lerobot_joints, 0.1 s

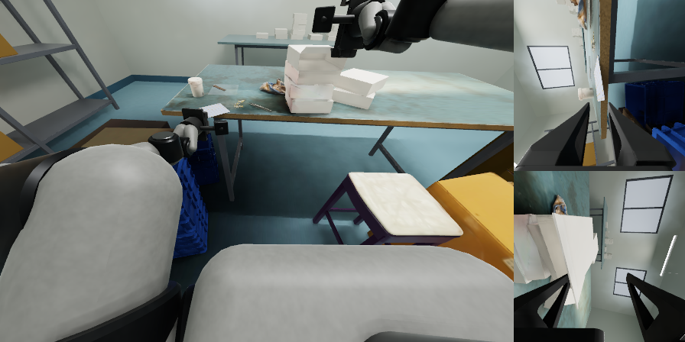R joints -90 55 -66 -103 6 34 -11, 654 -168 268, 98 9 -19, 19 2 98, 89. L joints -23 77 -32 -132 -19 31 0, 599 247 20, 97 -12 -21, -21 2 -98, 28. Torso joints 320. Base. Camera 64 62 304, 69 -1 -73, 0 -100 2
{"right_j1.pos": -90.0, "right_j2.pos": 55.0, "right_j3.pos": -65.9, "right_j4.pos": -102.7, "right_j5.pos": 5.9, "right_j6.pos": 34.1, "right_j7.pos": -11.5, "right_grip.pos": 99, "left_j1.pos": -23.1, "left_j2.pos": 76.8, "left_j3.pos": -31.6, "left_j4.pos": -131.9, "left_j5.pos": -19.4, "left_j6.pos": 30.8, "left_j7.pos": -0.1, "left_grip.pos": 32, "t1.pos": 320.0, "forward.pos": 0.0, "left.pos": 0.0, "turn_left.pos": 0.0}

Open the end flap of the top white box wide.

{"right_j1.pos": -90.1, "right_j2.pos": 53.6, "right_j3.pos": -64.9, "right_j4.pos": -100.2, "right_j5.pos": 5.5, "right_j6.pos": 33.2, "right_j7.pos": -13.0, "right_grip.pos": 99, "left_j1.pos": -23.1, "left_j2.pos": 76.8, "left_j3.pos": -31.6, "left_j4.pos": -131.9, "left_j5.pos": -19.4, "left_j6.pos": 30.8, "left_j7.pos": -0.1, "left_grip.pos": 31, "t1.pos": 320.0, "forward.pos": -0.1, "left.pos": 0.0, "turn_left.pos": 0.0}
